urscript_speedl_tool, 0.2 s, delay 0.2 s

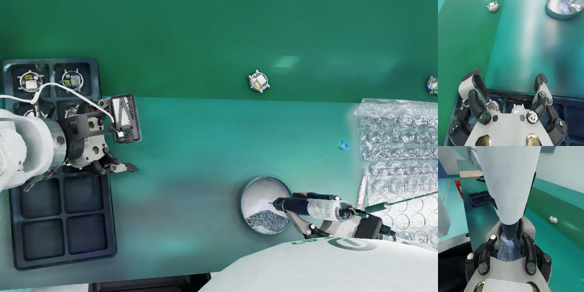R 364 745 65, -88 6 48, 48 -6 88, 29. L 91 811 179, 79 56 26, 24 12 -96, 100. Camera 865, 29 94 20, 95 -30 0

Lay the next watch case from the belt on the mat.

speedl(in_tool([0.000, 0.000, 0.000, 0.00, 0.00, 0.00]), a=5) # right
rq_move(255) # right
speedl(in_tool([0.085, -0.027, 0.122, 0.08, -0.27, -0.23]), a=5) # left
rq_move(40) # left
